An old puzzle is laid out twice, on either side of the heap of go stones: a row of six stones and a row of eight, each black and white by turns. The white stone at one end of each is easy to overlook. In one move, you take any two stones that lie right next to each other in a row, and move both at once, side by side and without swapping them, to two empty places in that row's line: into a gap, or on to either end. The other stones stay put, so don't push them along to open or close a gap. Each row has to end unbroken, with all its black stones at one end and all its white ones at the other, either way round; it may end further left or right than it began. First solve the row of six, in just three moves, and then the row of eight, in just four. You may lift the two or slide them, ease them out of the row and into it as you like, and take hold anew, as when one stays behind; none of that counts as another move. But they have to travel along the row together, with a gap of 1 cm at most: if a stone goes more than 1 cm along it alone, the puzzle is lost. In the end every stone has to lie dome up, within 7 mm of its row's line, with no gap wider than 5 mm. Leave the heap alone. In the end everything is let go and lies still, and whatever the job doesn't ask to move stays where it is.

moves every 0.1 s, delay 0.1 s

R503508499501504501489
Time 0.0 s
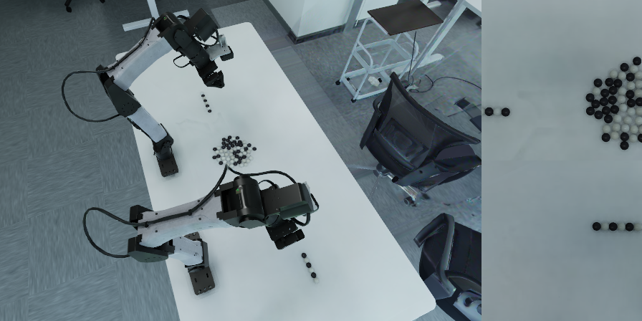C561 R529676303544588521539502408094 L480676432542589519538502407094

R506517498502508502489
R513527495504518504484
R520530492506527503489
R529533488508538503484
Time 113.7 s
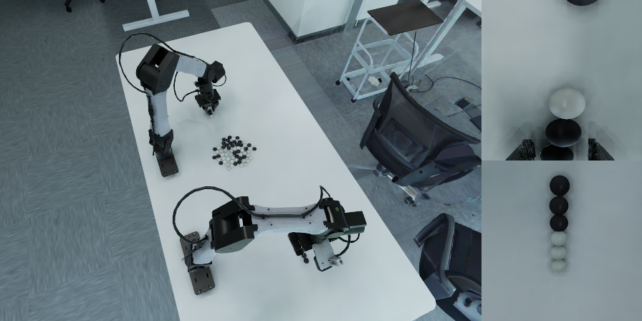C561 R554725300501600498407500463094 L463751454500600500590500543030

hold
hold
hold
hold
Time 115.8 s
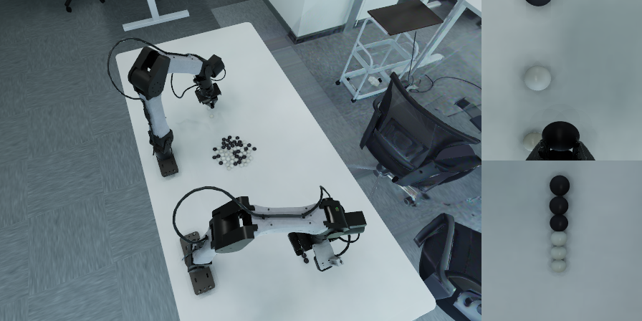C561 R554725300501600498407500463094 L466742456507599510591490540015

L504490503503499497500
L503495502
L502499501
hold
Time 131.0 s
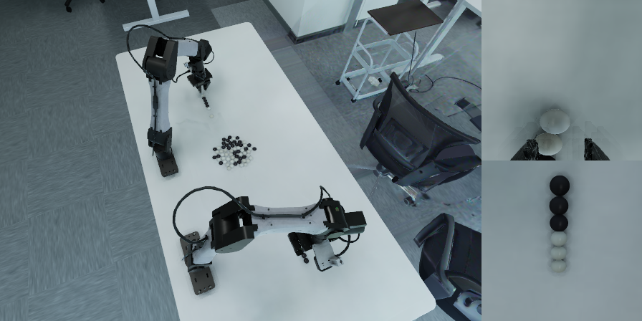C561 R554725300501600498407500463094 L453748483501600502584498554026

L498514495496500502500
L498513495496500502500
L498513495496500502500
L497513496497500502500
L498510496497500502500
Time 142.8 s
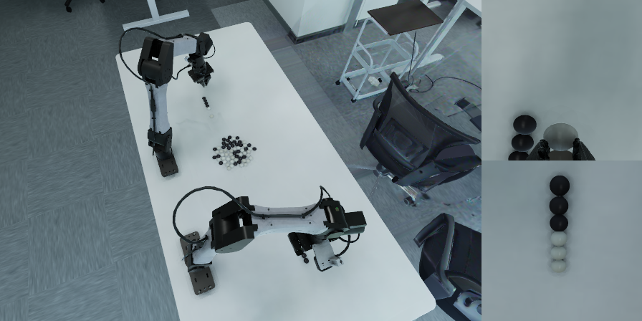C561 R554725300501600498407500463094 L457738482505599511584490553015

L511506465501507499500
L512508465502507499500
L513508466502508499500
L513507467502508498500
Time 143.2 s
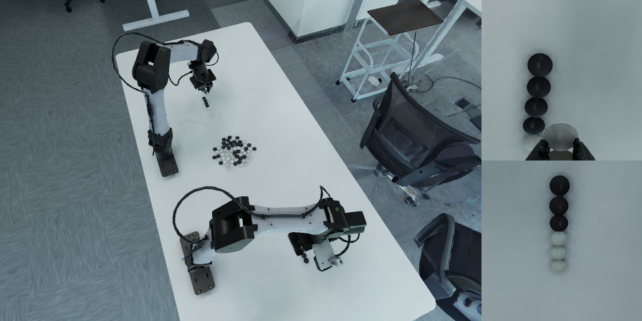C561 R554725300501600498407500463094 L460738470506599511588490546015

L511509471502507499500
L508511473501506499500
L504519478498504501500
L501525482496503503500
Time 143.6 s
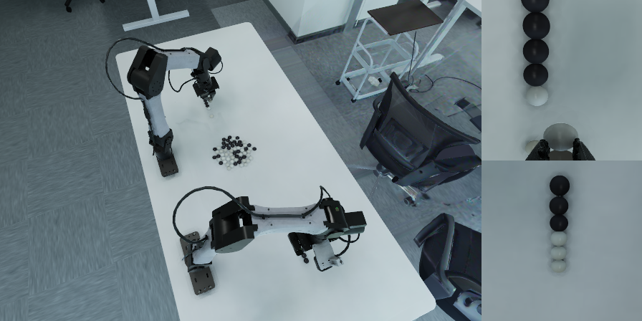C561 R554725300501600498407500463094 L464738460507599511592489538015

L498527489495501503500
L496528491495500504500
L495527493495500504500
L495524493495500503500
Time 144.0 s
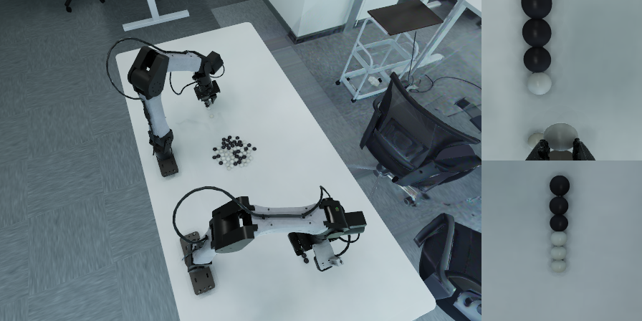C561 R554725300501600498407500463094 L465741457506599508593491536015

L496520494496500503500
L496519495497500502500
L496519495497500502500
L496519495497500502500
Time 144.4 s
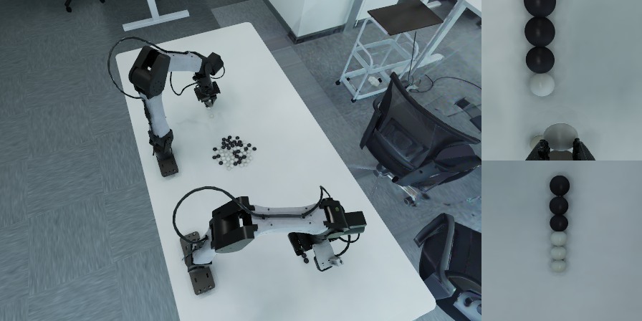C561 R554725300501600498407500463094 L465742457506600508593492536015

L497515495497500502500
L498509498
L500503500
hold
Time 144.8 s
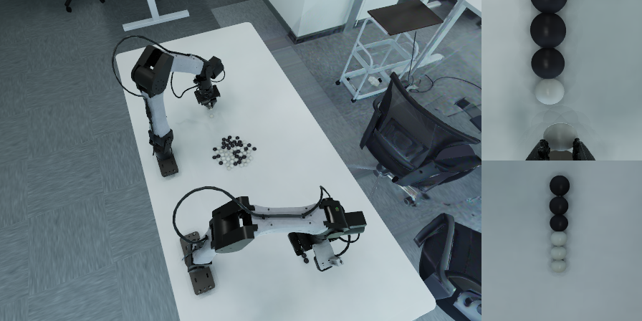C561 R554725300501600498407500463094 L464746456504600505593494537015

hold
hold
hold
L499504498498500501500
L499508497497500502500
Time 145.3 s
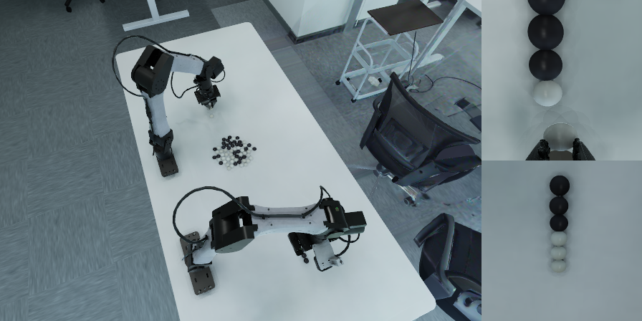C561 R554725300501600498407500463094 L464746456504600506593494537015

L499510496497500503500
L499510496497500503500
L500507497497500502500
L500506498
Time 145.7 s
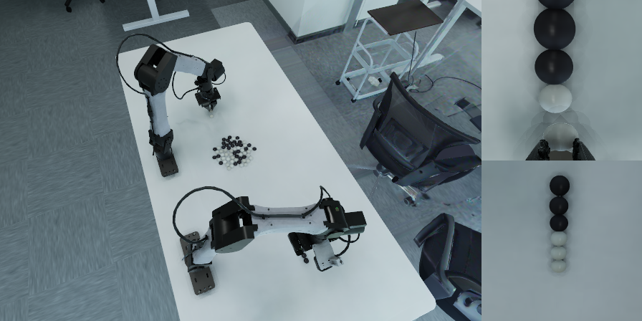C561 R554725300501600498407500463094 L464749455501600502593498537015

L500504499
L500502499499500501500
hold
hold
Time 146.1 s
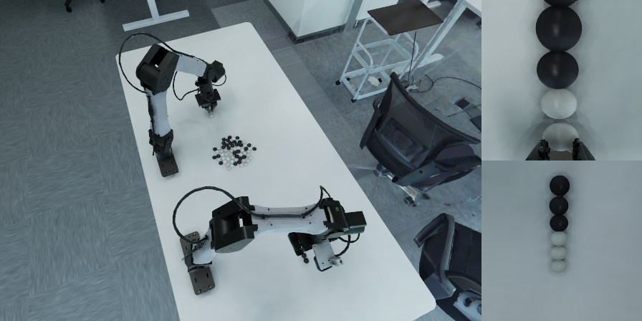C561 R554725300501600498407500463094 L463751454500600500593500537015

hold
hold
hold
L500499500500500500511
L500499500500500500511
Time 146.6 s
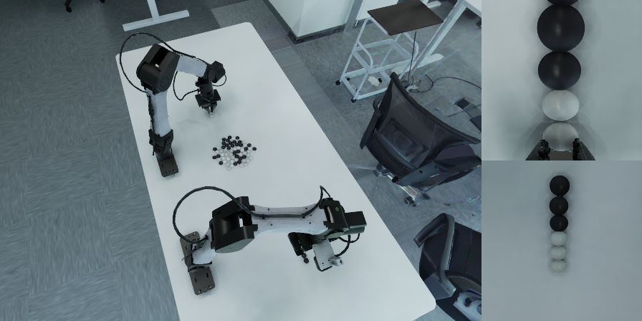C561 R554725300501600498407500463094 L463751454500600500593500537017

L500499500500500500507
L500498500
L502491503502500499500
L504484505505500497500
L506473508508500494500
L508463511511500492500
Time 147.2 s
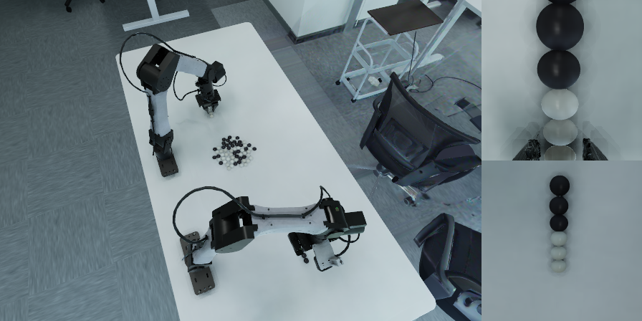C561 R554725300501600498407500463094 L463751454501600500593499537025

L503454514510500493540
L498452514507500496540
L491452517502500500540
L485451520499501502530
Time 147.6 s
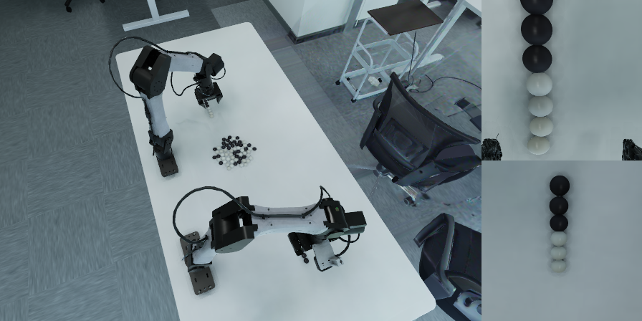C561 R554725300501600498407500463094 L465741458506600508593492536069

L480455520496501503519
L479463515493502505505
L481477507490503506500
L484486502489504507500
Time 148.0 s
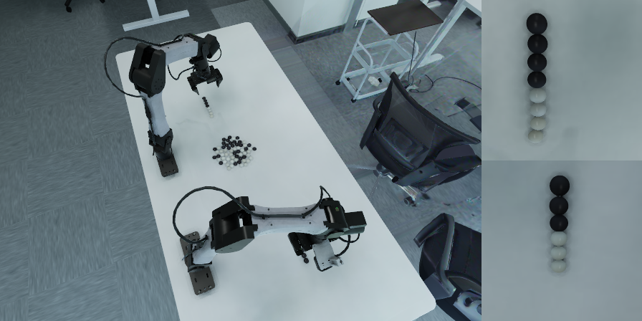C561 R554725300501600498407500463094 L462727466504600508592493539093

L487492498492504505500
L491494497495504503500
L493495497497503501500
L495495500
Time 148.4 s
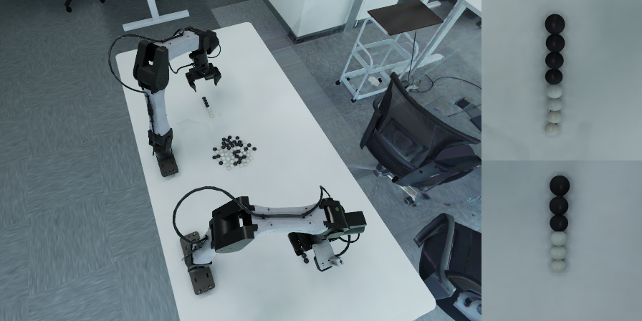C561 R554725300501600498407500463094 L460725466500600501593500538093

L496495502
L496495503
L497496502
L498498501
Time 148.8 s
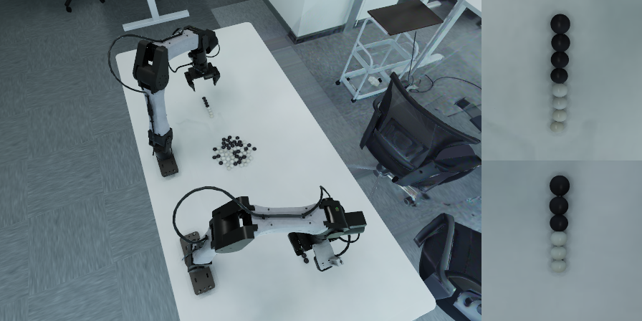C561 R554725300501600498407500463094 L459724466500600500593500537093

hold
hold
hold
hold
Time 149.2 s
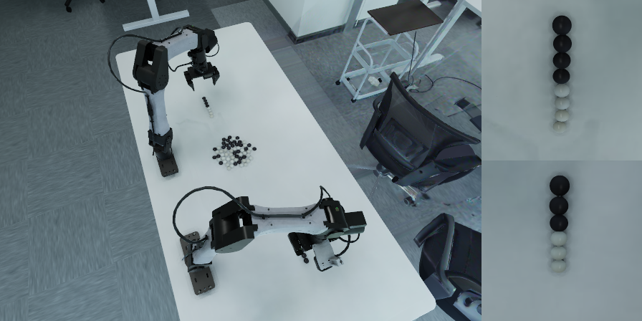C561 R554725300501600498407500463094 L458724466499600500593501536093

hold
hold
hold
hold
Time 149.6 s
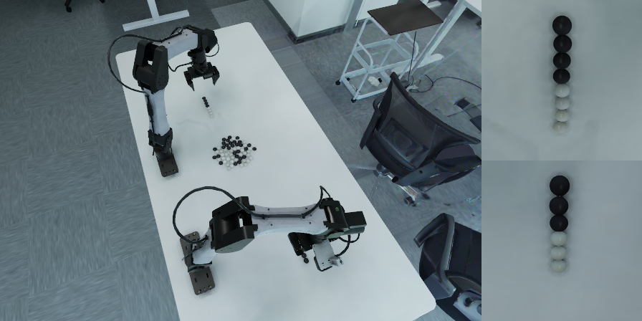C561 R554725300501600498407500463094 L458724466499600500593501536093

hold
hold
hold
hold
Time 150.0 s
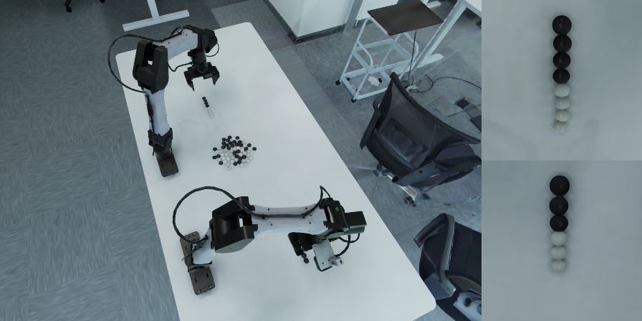C561 R554725300501600498407500463094 L458724466500600500593501536093

hold
hold
hold
hold
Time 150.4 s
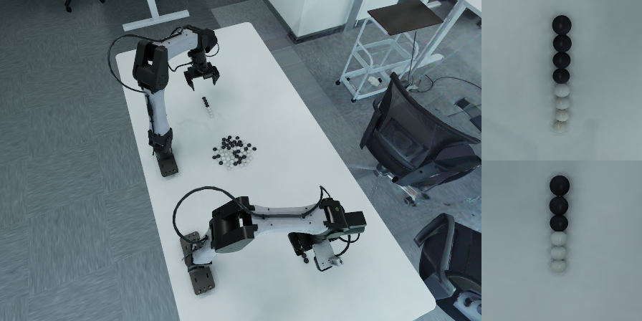C561 R554725300501600498407500463094 L458724466500600500593501536093

done
